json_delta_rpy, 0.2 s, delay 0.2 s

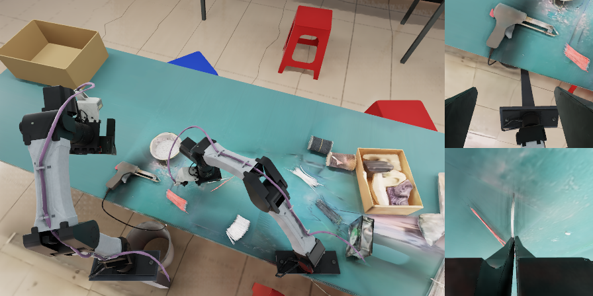R 308 2 19, 0 -2 -100, 97 25 0, 1. L 274 351 305, 46 -1 -89, -2 -100 0, 87. Camera -135 -22 978, 53 0 -85, 0 -100 0

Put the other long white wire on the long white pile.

{"right": {"position": {"x": -0.5, "y": 0.1, "z": -1.3}, "rotation": {"roll": -0.1, "pitch": 0.2, "yaw": 0.3}, "grip": 0.00}}
